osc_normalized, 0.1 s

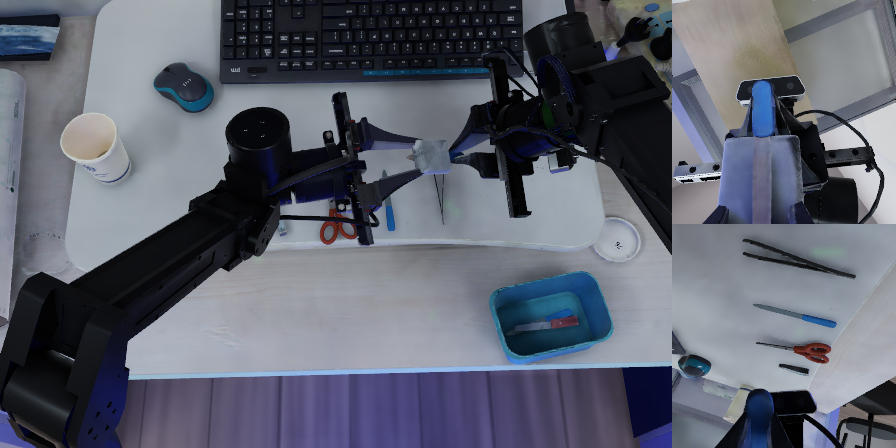R 412 -87 127, 19 59 -78, -95 -8 -29, 11. L 394 -41 159, 18 -98 -9, 93 14 33, 29. Camera 2 1 864, 41 7 -91, -1 -100 -8

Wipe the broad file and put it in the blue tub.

[-0.001, 0.002, 0.000, 0.000, 0.000, 0.000, 1.00, 0.000, 0.006, -0.007, 0.000, 0.000, 0.000, 1.00]
